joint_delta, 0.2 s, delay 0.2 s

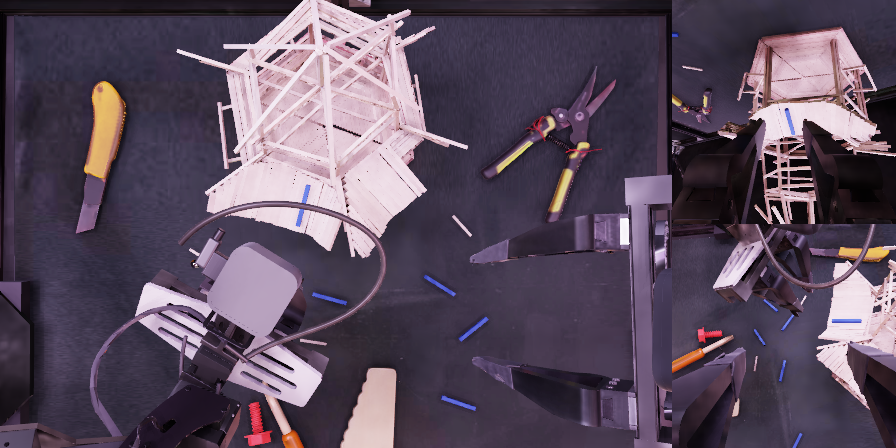R joints -27 -28 25 37 45 -41, 98 -100 350, -3 85 -52, 100 -1 -7, 56. L joints -1 2 16 41 60 -80, 112 56 186, 55 -28 -78, 48 88 3, 29. Camera 146 -8 698, 2 1 -100, -1 -100 -1

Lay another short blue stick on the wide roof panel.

R500500500500500500501 L468486674400285676501
